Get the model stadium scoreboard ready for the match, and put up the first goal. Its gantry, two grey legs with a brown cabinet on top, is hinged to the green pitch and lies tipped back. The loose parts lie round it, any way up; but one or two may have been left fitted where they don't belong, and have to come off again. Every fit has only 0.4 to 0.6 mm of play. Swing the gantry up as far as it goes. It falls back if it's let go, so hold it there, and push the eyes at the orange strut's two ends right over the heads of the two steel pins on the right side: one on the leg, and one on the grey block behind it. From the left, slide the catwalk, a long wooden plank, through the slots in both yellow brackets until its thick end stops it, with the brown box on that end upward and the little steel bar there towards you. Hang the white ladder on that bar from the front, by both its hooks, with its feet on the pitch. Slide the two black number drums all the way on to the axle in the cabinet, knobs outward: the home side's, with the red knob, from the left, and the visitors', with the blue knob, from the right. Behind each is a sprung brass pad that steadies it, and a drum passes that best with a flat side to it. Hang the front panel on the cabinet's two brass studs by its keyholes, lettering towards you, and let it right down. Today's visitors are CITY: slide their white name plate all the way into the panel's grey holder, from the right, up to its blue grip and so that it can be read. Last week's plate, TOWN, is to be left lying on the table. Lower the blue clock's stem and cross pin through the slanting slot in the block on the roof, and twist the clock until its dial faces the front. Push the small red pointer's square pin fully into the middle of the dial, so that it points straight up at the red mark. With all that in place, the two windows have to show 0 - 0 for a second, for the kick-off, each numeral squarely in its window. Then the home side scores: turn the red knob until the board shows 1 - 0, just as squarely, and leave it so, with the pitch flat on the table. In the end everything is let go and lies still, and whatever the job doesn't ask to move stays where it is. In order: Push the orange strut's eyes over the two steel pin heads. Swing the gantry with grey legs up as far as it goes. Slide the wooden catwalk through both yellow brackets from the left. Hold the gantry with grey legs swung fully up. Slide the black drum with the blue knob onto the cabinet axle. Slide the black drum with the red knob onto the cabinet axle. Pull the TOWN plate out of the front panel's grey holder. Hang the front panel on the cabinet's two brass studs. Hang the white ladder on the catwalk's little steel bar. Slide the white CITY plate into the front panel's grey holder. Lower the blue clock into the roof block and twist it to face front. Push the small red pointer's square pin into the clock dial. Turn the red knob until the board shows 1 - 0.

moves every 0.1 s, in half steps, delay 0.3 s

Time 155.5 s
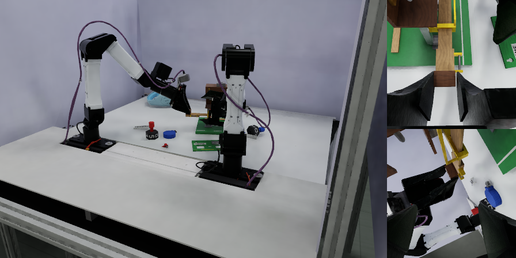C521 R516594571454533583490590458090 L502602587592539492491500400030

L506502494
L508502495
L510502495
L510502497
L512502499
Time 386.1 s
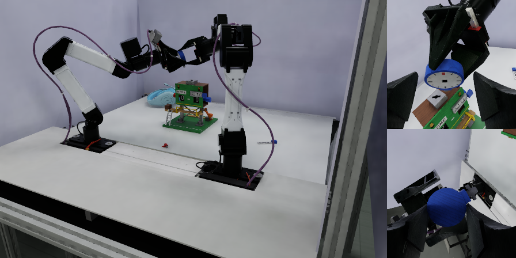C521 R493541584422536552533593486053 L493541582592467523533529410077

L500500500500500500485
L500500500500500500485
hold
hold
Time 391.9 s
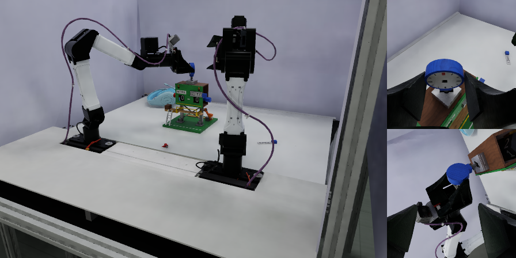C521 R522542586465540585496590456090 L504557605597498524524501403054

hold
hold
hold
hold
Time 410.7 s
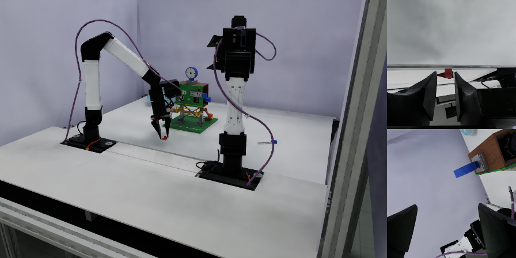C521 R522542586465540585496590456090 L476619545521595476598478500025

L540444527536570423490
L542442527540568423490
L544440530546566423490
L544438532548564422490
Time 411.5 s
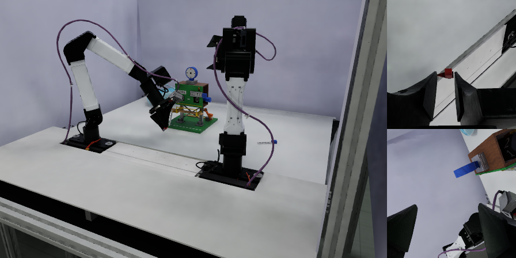C521 R522542586465540585496590456090 L478609551557579477552444435025

L545426534568554425490
L543424534572552425490
L543420536576550426490
L543416536578546426490
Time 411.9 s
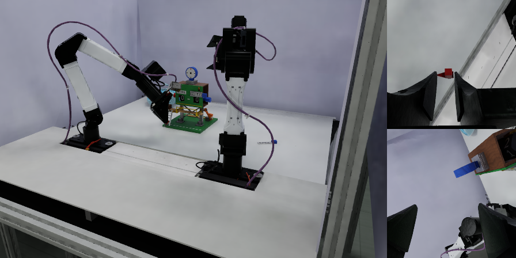C521 R522542586465540585496590456090 L480604554572566479517454413025

L543412536580544426490
L541410535582542428490
L539406535586538429490
L539404535588536429490
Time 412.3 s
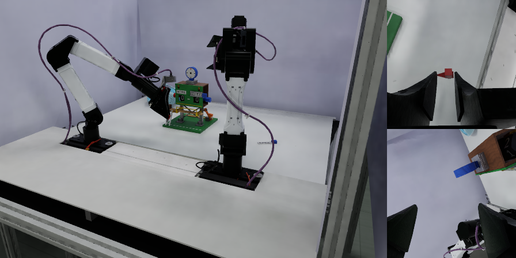C521 R522542586465540585496590456090 L482598557583553480487484402025

L536400533592534429490
L536398533594532429490
L534392533596530431490
L530390530596528431490
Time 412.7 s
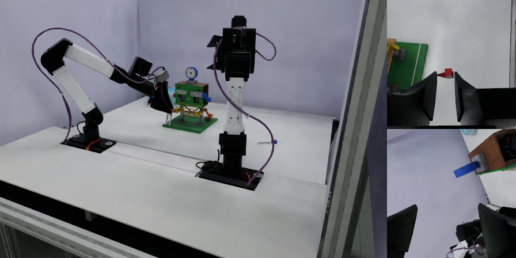C521 R522542586465540585496590456090 L483593561591538481471523407025

L528386532598524432490
L524388530600522432490
L522388532600522434490
L522390532599520436490
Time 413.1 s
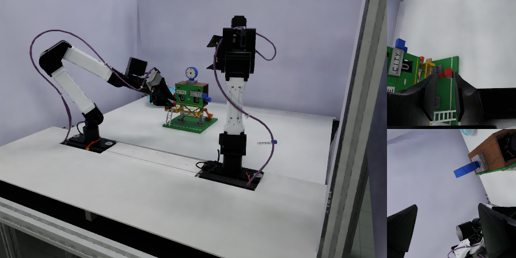C521 R522542586465540585496590456090 L486586566595524481470564429025

L523404540591518445490
L523418542584516453490
L525418558567510461490
L528408572555506466490
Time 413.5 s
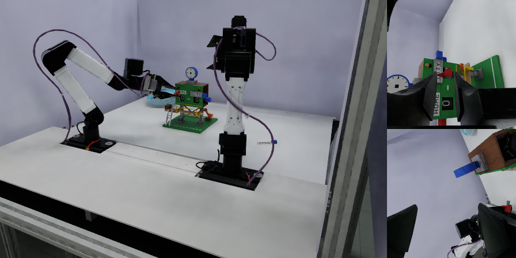C521 R522542586465540585496590456090 L488578572597510480483591463025

L531398569541504469490
L529400559532504470490
L525424540522506478490
L523442534515506483490
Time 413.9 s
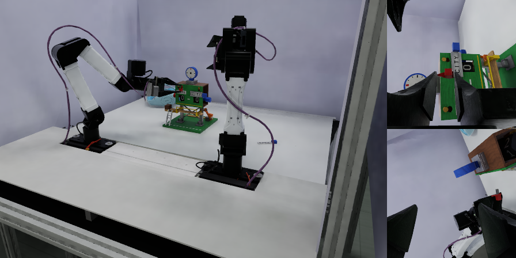C521 R522542586465540585496590456090 L491576582598506480491599487025

L521450536513504485490
L521452538513504485490
L516452527513504485490
L511452519513504485490
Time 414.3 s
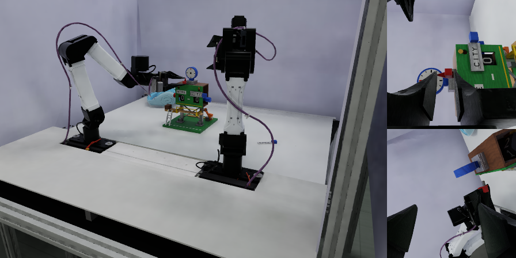C521 R522542586465540585496590456090 L495571588598503480495600493025

L507450509513504485490
L505448508513504485490
L505450508511504485490
L505450508511504485490
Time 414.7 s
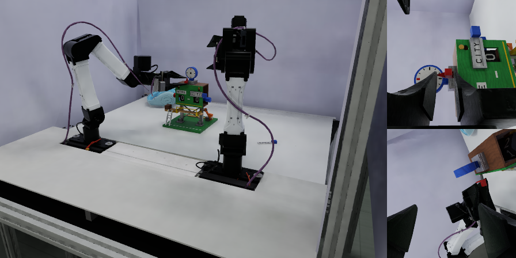C521 R522542586465540585496590456090 L496572591598503480495600493025

L506454506511502487490
L504472504507502491490
L502490502
hold
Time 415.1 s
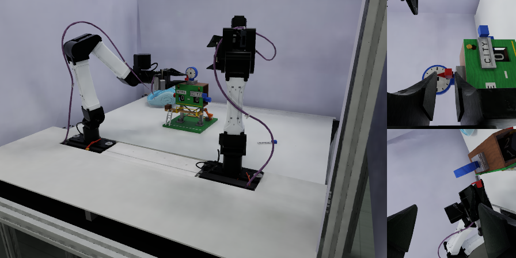C521 R522542586465540585496590456090 L497568592598500479499600497025

L500504502
hold
hold
hold
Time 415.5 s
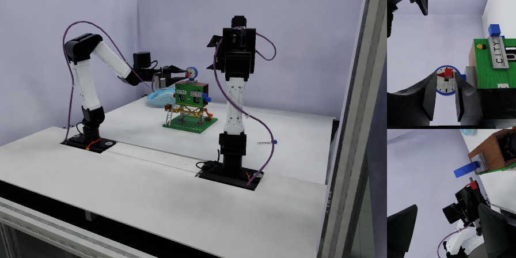C521 R522542586465540585496590456090 L497565592597497478503600500025

L500502502
L502500504
L504498504
L503496508
L505496508
L505498510
L505502508
L505504508
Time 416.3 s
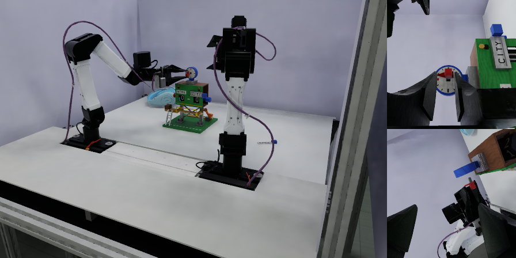C521 R522542586465540585496590456090 L498564593597497478504600500025

L505506508496500506490
L505510508496500506490
L504512506496500506490
L504514504496500506490
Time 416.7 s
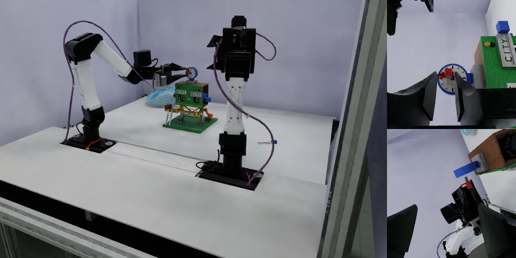C521 R522542586465540585496590456090 L498562594598496478504600501025

L502512502496500504490
L502512502
L502510502
L502510500
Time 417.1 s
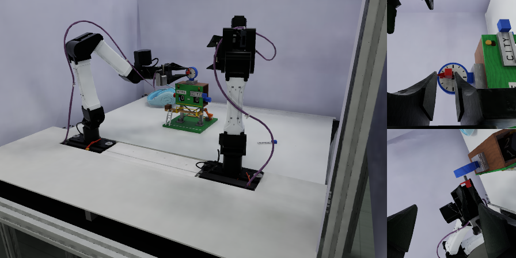C521 R522542586465540585496590456090 L498562595598496479504600501025

L502506500
hold
hold
hold
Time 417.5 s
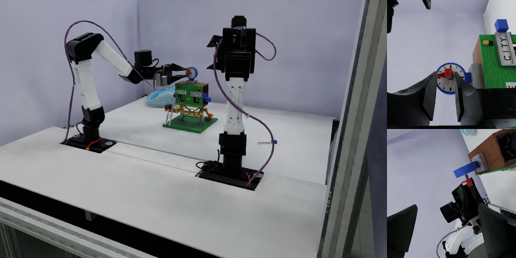C521 R522542586465540585496590456090 L499563595598497479503600500025

hold
hold
hold
hold
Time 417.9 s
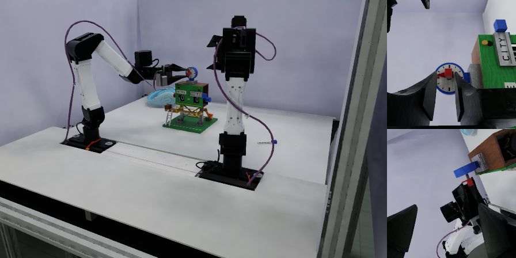C521 R522542586465540585496590456090 L499564595598497479502600499025

L500502500
L502502502
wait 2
L502496502
L502494504
L502494504
L502496506
L502496506
L502496506
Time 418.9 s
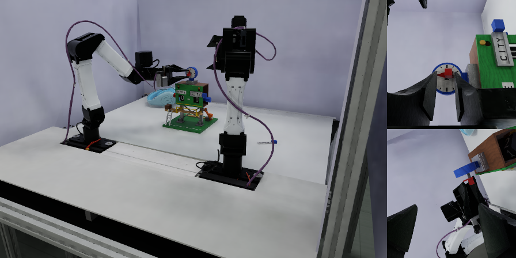C521 R522542586465540585496590456090 L499564595598498479502600498025

L502494504
L500494506
L500494506
L500494506
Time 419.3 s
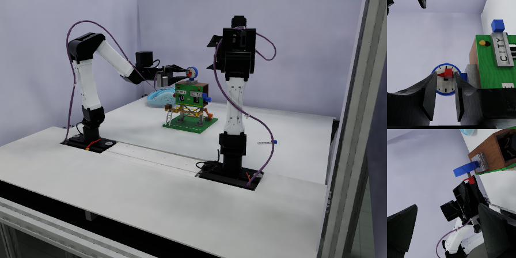C521 R522542586465540585496590456090 L499565595598498478502600498025

L500494506
L500492504
L500494504
L500494504
L500494504
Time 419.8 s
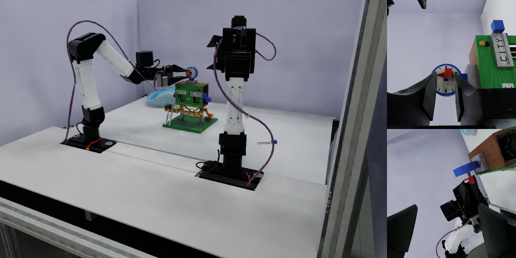C521 R522542586465540585496590456090 L500565595597498477502600498025

L500494502
L500494502
L500494504
L500494502
L500494502
L500494502
L500494502
L500494498
L500494494502500500490
L498496494
L499494492
L499496492
L499496492
L498496494
L498496494
L499496492
L498496494
L498496494
L500502494
L500508494
L500506494
L500506494
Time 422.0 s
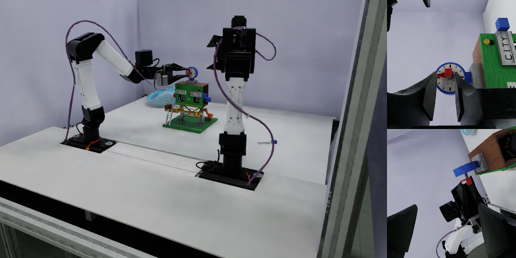C521 R522542586465540585496590456090 L499563596598497479503600499025

L500506494
L500506494
L500506496
L500506496
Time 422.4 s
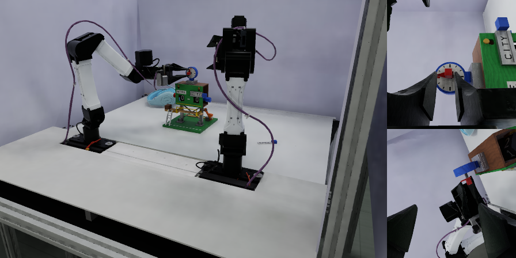C521 R522542586465540585496590456090 L499563596598498479502600499025

L500504496
L500504496
L500504500
L500504504
L500504506
L501502508
L501502508
L503502508
L505502510500500500490
L505504512
L505504512
L505504510
L503504510
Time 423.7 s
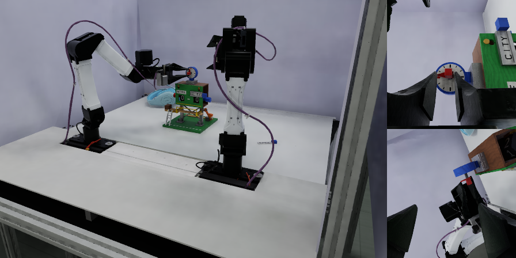C521 R522542586465540585496590456090 L499563596598498479502600499025

L503504510
L503504510
L503502510
L503502510
L504502506
L504502506
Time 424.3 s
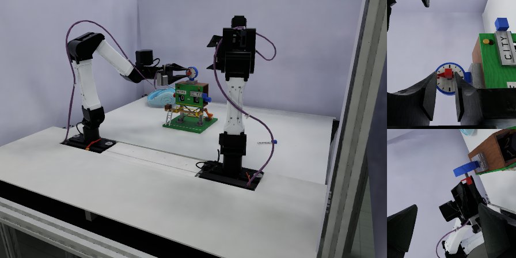C521 R522542586465540585496590456090 L499563596598498478502600499025

L502502506
L502502506
L502502506
L502502506
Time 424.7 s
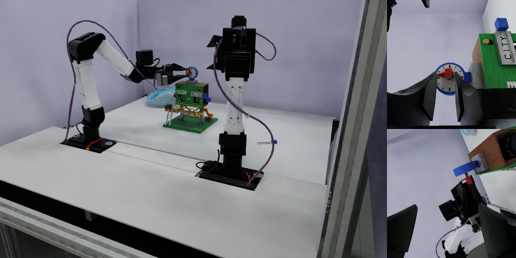C521 R522542586465540585496590456090 L499563596597498477502600500025

L502502506
L502502506
L502502506
L502502506
L502502506
L500502506
L499502508
L499502508
L499502508
L499502508
L497502508
L497502508
L497502508
L497502508
L497502508
L498502506
L500502506
L500502506
L500502506
L500502506
L500502504
L496500498
L496500496
L496500496
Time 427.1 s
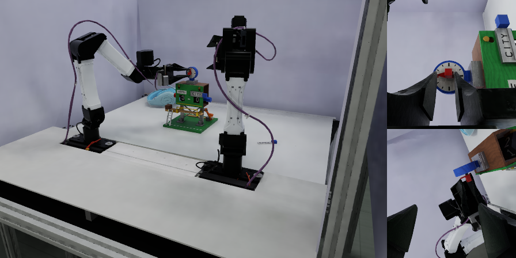C521 R522542586465540585496590456090 L500564597598498478502600500025

L496500496
L498500498
L500500500
L502500502
L504500504498500500490
L504500506
L506500506
L505500508
L507500509
L507500509
L506500506
L506500506
L506500504
L504500504
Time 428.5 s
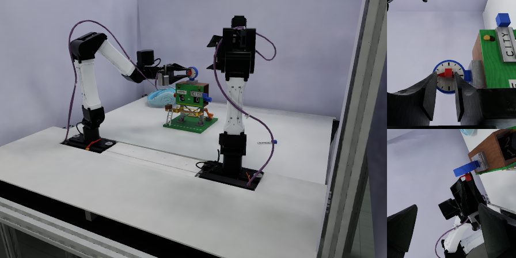C521 R522542586465540585496590456090 L500564598598498478502600499025

hold
hold
hold
L500500500500500500520
